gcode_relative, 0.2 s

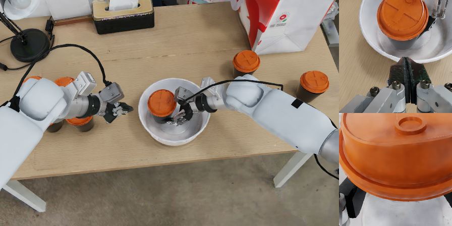R 654 8 61, 26 73 -64, 94 -33 0, 67. L 619 108 168, 25 -60 -76, -92 -39 0, 0. Camera 175 54 1004, 44 -6 -89, -13 -99 0

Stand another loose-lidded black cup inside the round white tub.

T1 G91 G1 X0.3 Y-1.2 Z-11.1 A0.0 B0.1 C-0.2 S55.9
T2 G91 G1 X3.0 Y-9.8 Z-1.7 A-0.1 B-0.1 C-1.4 S0.0
